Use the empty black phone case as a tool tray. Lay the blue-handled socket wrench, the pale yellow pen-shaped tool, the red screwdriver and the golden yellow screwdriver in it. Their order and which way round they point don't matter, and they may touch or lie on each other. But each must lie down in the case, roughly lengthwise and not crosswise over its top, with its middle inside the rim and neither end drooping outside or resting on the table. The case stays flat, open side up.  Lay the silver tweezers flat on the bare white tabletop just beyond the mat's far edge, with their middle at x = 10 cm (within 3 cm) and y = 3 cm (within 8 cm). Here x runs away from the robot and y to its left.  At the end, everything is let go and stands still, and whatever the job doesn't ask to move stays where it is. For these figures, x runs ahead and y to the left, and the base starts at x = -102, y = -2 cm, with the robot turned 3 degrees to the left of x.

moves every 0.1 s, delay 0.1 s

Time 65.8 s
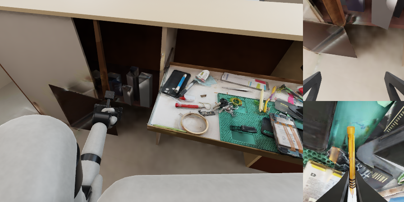C545 R644603318499600500513500599009e613509245 L443656384487565575598520500089e455605266

R499500499500499500492
R500500499500500500492
R500494499
R500490500
R493477504500498500492
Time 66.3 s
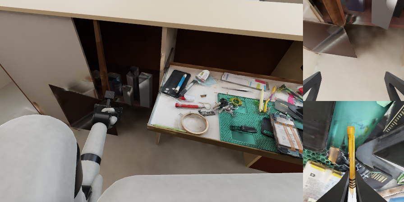C545 R644603318499600500513500599009e613509245 L443656384487565575598520500089e455605266

R487466508500497500492
R473461518502493500492
R463463524502491500492
R448472532502486500492
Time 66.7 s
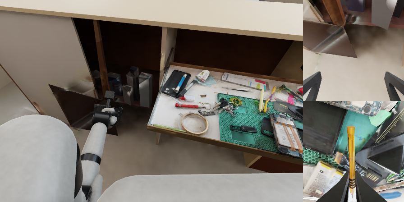C545 R636594320499600498507502600009e612507243 L443656384487565575598520500089e455605266

R440481537502483500492
R432489538502480500492
R432491538501479500492
R433491539501479499492
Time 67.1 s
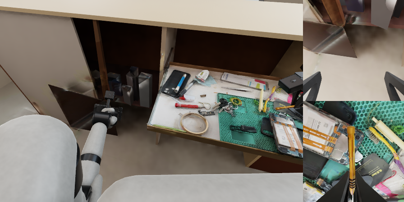C545 R613590332498600498484502599009e611506249 L443656384487565575598520500089e455605266

R433492539502479500492
R430493538502479500492
R431493537501480500492
R430494536500479500492
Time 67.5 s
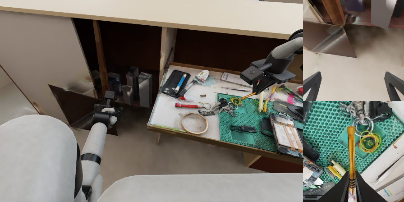C545 R587588346499600500458500591009e608508263 L443656384487565575598520500089e455605266

R432496535500479500492
R432496535500480500492e480519548
R431496535500480501492e475521549
R430498534500479501492
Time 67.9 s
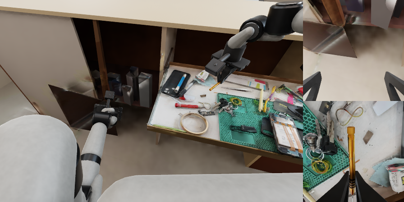C545 R560587360500600500434500575009e600514281 L443656384487565575598520500089e455605266

R431499533500479500492
R432500532500481501492
R434502530500482501492
R448510523500487501492
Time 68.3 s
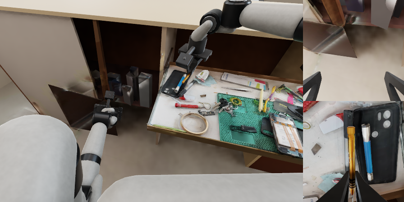C545 R535588373500600500417500555009e585523298 L443656384487565575598520500089e455605266

R457513516500490501492e456509521
R474512509500494501492e469502511
R487507507
R493498504
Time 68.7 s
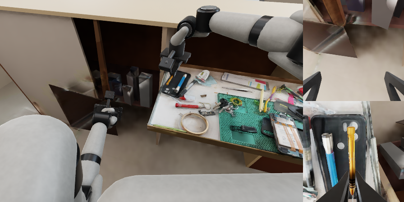C545 R522595378500600498411501546009e571528306 L443656384486565575598520500089e455605266

R497496503
R499495502
R499495502
R500495502
R500494502
R500496502
R500497501
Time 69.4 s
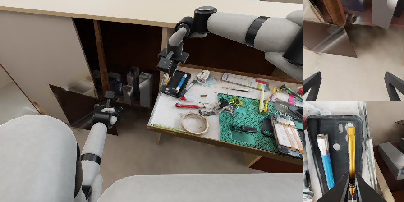C545 R521595379500600499411501545009e570528307 L443656384487565575598520500089e455605266

R500497501
R499497501
R500497501
R500497501
hold
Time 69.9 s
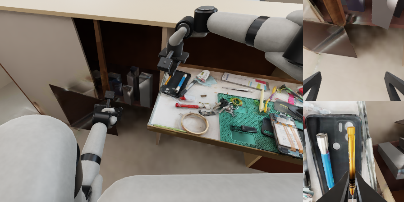C545 R521595379500600499411500545009e570528307 L443656384487565575598520500089e455605266

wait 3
R501502502
R502505504
R503513505
R502519505
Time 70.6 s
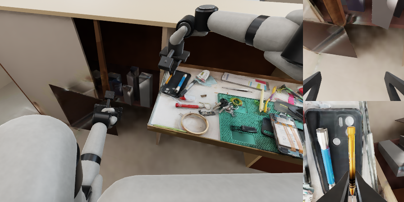C545 R522595381500600500411500545009e569529307 L443656384487565575598520500089e455605266

R502522504e487507504
R500520503e487505504
R499513500499499500514
R497508498499498500509
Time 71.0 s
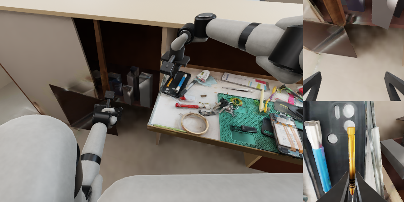C545 R524601383500600500411500546009e565531308 L443656384487565575598520500089e455605266

R497505498499499500507
R499504498
R499502499
R499502499
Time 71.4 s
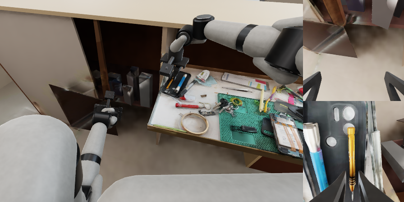C545 R523603383500600500410500544017e564532308 L443656384487565575598520500089e455605266

R499502499
R499502499
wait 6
R500494500
R500489500
R507477498500500500506
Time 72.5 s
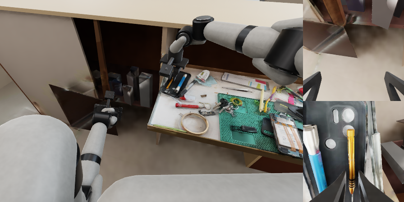C545 R523603383500600499410500544017e565531308 L443656384487565575598520500089e455605266

R513467496501500500506
R533463493
R546467489
R563478485500502498500e537474478
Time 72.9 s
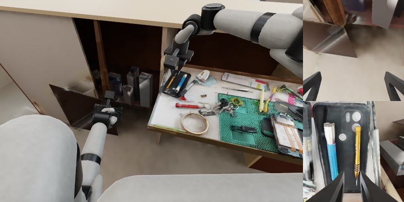C545 R527592380497600500410497544022e572526305 L443656384487565575598520500089e455605266

R570485482500503498500e538477475
R573491480
R573494479
R573496479500502499500
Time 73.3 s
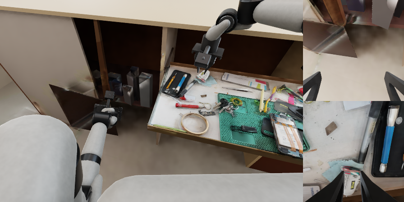C545 R554588374499600500411499546022e586519296 L443656384487565575598520500089e455605266

R574497478
R573497477500502499500
R573498477
R570502478499503500500
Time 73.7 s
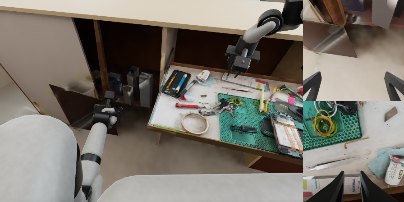C545 R581587366500600500411500546022e597516288 L443656384487565575598520500089e455605266

R567506479499503500500
R553510483
R542513486
R525513490
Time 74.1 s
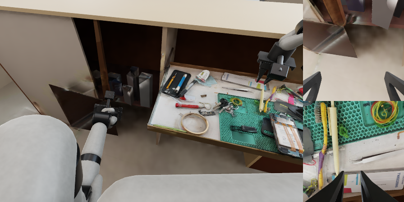C545 R605589360500600500413500549022e602518283 L443656384487565575598520500089e455605266

R513511493
R505505497
R502500498
R501498499
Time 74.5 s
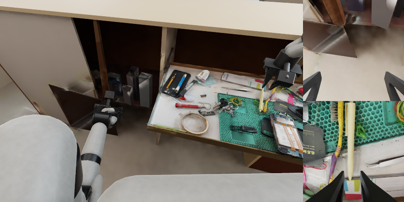C545 R610594358500600499413500549022e603520283 L443656384487565575598520500089e455605266

R501497499
R501497499
R501498499
R500498500
R500498500
R499498500
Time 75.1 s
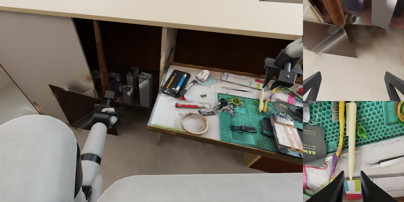C545 R610594358500600499413500549022e604520283 L443656384487565575598520500089e455605266

hold
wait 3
R500503499500502500500
R500508499
R499515499500502500500
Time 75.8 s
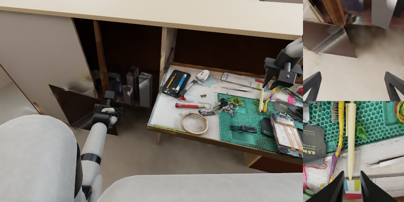C545 R610594358500600500413500549022e604520283 L443656384487565575598520500089e455605266

R499522498499502500500
R500524496
R500522497499502500500
R499515498
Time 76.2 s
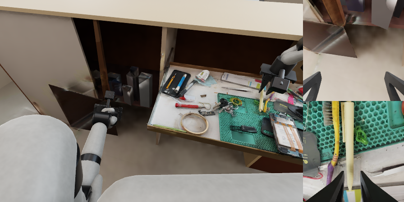C545 R609600358500600500414500551022e605523283 L443656384487565575598520500089e455605266

R500509498
R501504499
R501502499
hold
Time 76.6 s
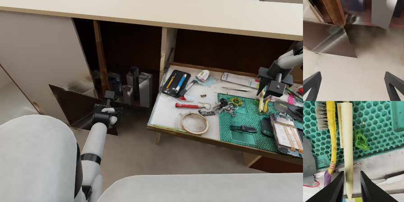C545 R609603358499600500415500552022e605524283 L443656384487565575598520500089e455605266

hold
R500501500500500500478
R500501499500500500478
R500500500500500500490
R500500499500500500491
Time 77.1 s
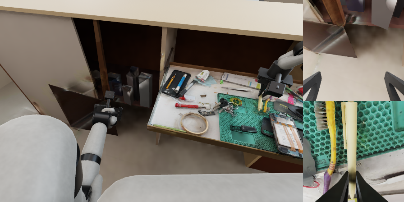C545 R609604358499600500415500552010e605524283 L443656384487565575598520500089e455605266

R500500500500500500491
R500500500500500500491
R500495500
R500490500
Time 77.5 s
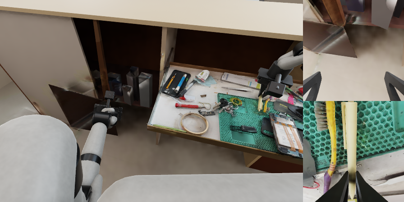C545 R609604358499600500415500552010e605524283 L443656384487565575598520500089e455605266

R495478501
R490467503
R477461509
R464462512501498499491
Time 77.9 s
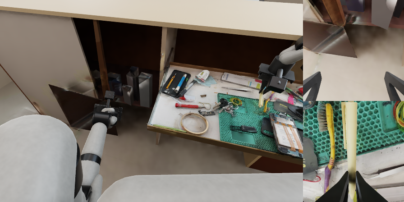C545 R607597358499600499415500553010e604521282 L443656384487565575598520500089e455605266

R449472515
R437480519501497500491
R430489518501496501491
R429493518501496500491
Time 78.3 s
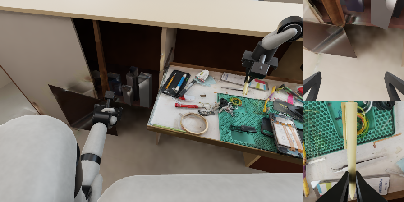C545 R587589363499600499414500551010e600516284 L443656384487565575598520500089e455605266

R429494517500496500491
R428494518500496500491
R427494518500496500491
R426494517500496501491
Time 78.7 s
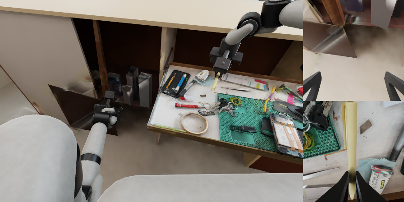C545 R561589369500600499412501548010e592517291 L443656384487565575598520500089e455605266

R430497517501497501491e469510525
R437502516
R450510511500498500491
R461516508
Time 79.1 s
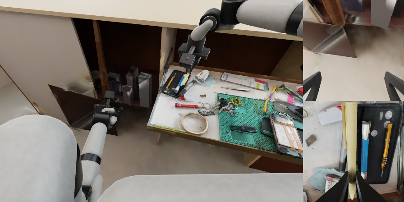C545 R535589375500600500411500545010e581520300 L443656384487565575598520500089e455605266

R476512506
R486508504
R494502502
R498498502
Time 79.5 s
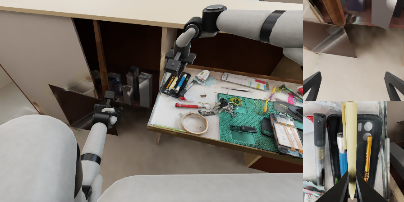C545 R527595376501600499410501544010e574524304 L443656384487565575598520500089e455605266

R498496502
R499496502
R498496502
R499497501
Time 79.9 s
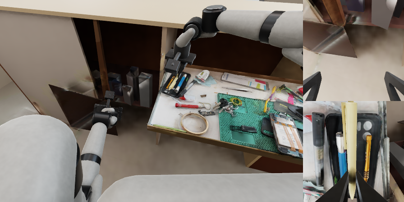C545 R527595376500600499410501544010e574525304 L443656384487565575598520500089e455605266

R499498501
R500498500
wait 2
R501501502
R502503504
R504508508
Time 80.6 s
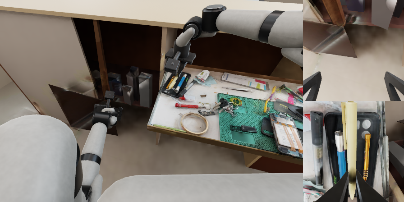C545 R527594377500600500411500545010e573525304 L443656384487565575598520500089e455605266

R505513510
R505517510
R503518508
R499515504
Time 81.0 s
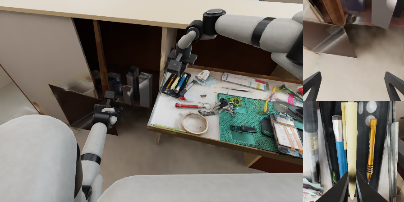C545 R530599382501600500411501546010e570528306 L443656384487565575598520500089e455605266

R497512501
R497507500499500501514
R498504500499500501508
R499502499500500500507
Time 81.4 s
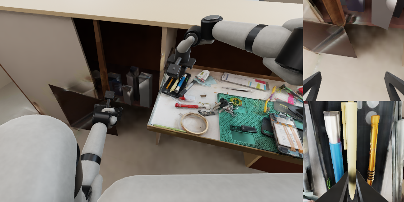C545 R530603383500600500411501546014e568531307 L443656384487565575598520500089e455605266

R499501498
hold
hold
R502500500
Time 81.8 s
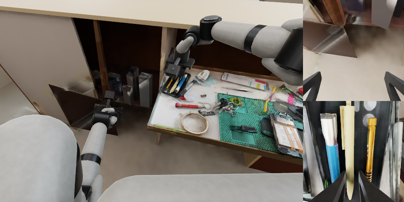C545 R529604383500600500411500545018e568531307 L443656384487565575598520500089e455605266

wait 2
R500495499
R501490499
R501478494500501500506
R501467490500502500506
R504462481501508500500
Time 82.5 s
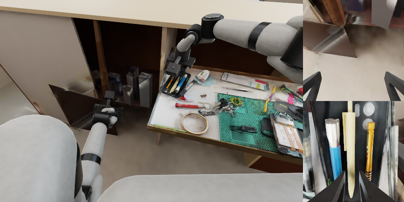C545 R528600381499600499411499546021e571528306 L443656384487565575598520500089e455605266

R508465475501514499500
R509475470500522499500
R508481472501528499500
R506489472501532500500
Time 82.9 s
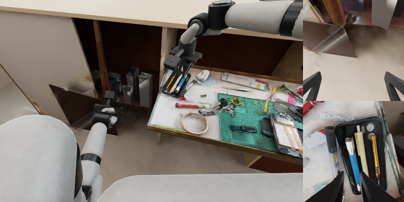C545 R530590370500600498425501566023e581517298 L443656384487565575598520500089e455605266

R504491473501534500500
R504493474501535500500
R503494473501534500500
R503497473500532500500
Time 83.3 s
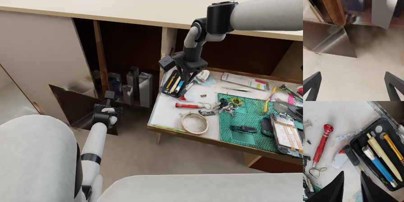C545 R532588358499600499465501594023e585510292 L443656384487565575598520500089e455605266

R503501473500530499500
R502507475500522499500
R500511477500515500500
R501510484500508501500
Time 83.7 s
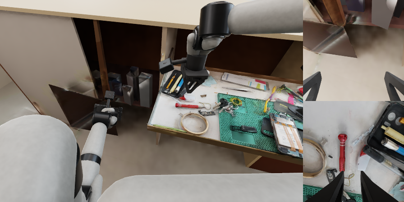C545 R533590348500600500502500600023e586508290 L443656384487565575598520500089e455605266

R501510489499504501500
R500503497
R498500499
R498497500
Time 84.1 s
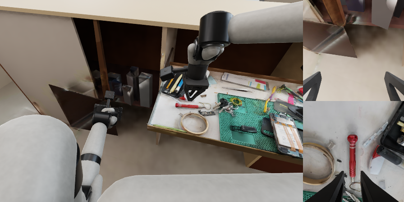C545 R534594344500600499507501600023e588510290 L443656384487565575598520500089e455605266

R498497500
R498497500
R498497501
R499497501
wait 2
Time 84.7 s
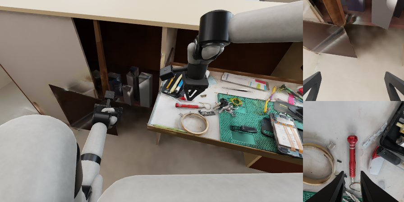C545 R534593344500600499507501600023e588511290 L443656384487565575598520500089e455605266

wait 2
R500502500
R501505500
R502511501
R503516502501501500500
R502519502
R502520501
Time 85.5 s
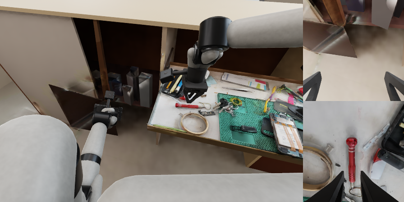C545 R534598344499600499508501600023e589513291 L443656384487565575598520500089e455605266

R501516501
R500514500
R501509501
R501505500
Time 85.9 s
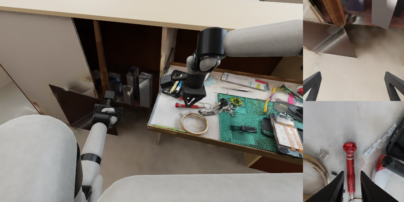C545 R534603344498600499509501600023e589516293 L443656384487565575598520500089e455605266

R502502501
R501502501
R502502501
R501502500
hold
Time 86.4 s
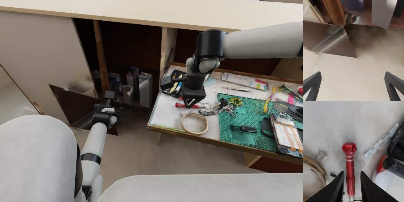C545 R534604344499600499509501600023e589517293 L443656384487565575598520500089e455605266

hold
hold
hold
R500499500500500500477
R500499500500500500477
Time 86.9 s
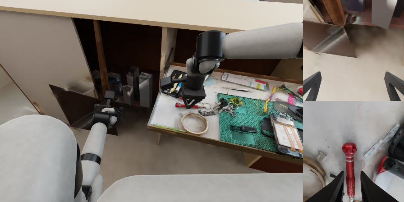C545 R534604344499600499509501600017e589517293 L443656384487565575598520500089e455605266

R501499500499500500489
R501499500500500500490
R501499500500501500489
R500494499
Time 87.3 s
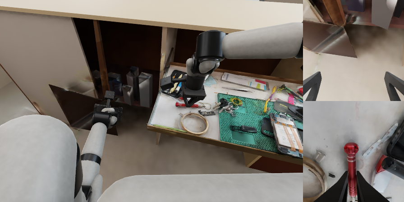C545 R535604344499600500509500600011e589517293 L443656384487565575598520500089e455605266

R499489500
R497476506500499500490
R496465511500497500490
R494461522501492500490
R490462529502486500490
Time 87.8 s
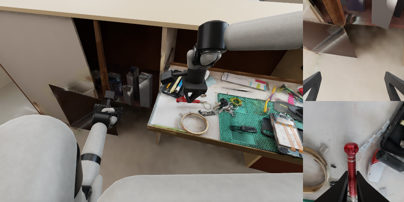C545 R535597346500600498506502600011e587513292 L443656384487565575598520500089e455605266

R489472530501477500490
R488480529501471501490
R491489527500467500490
R491492525500465500490
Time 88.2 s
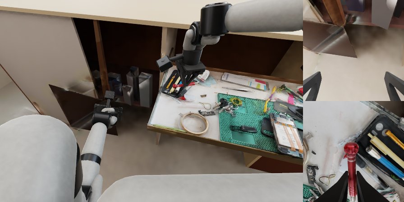C545 R531589358500600499472501596011e584509292 L443656384487565575598520500089e455605266

R491496523500464500490
R491498522500465501490
R491501523499468501490
R490505523499470500490
